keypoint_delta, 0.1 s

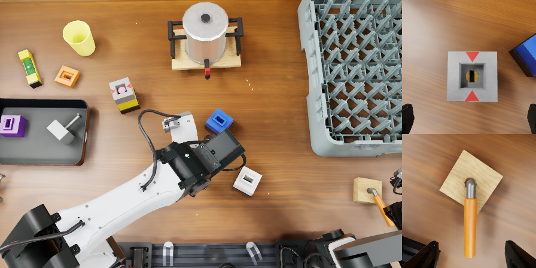R 445 790 76, -10 97 24, 92 -1 39, 56. L -40 768 206, -14 86 49, 96 0 29, 91. Camera 898, -1 95 30, 100 1 0

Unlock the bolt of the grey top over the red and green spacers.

R488541505483494495492504496 L500500500505499502496500499
